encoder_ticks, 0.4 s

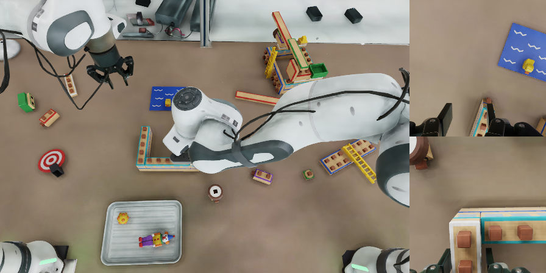R joints 40 39 19 -98 -20 134 -111, 371 38 70, 3 0 -100, -2 100 0, 43. L joints 5 13 -32 -113 9 123 -49, 544 289 237, 0 0 -100, 33 -94 0, 44. Camera 11 -1 904, 45 0 -89, 2 -100 1
2499,2492,2270,935,1817,3576,785,43,2103,2195,1688,764,2149,3452,1489,44

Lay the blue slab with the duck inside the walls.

2409,2311,2292,828,1909,3515,836,44,1976,2475,1707,1019,2294,3430,1528,44
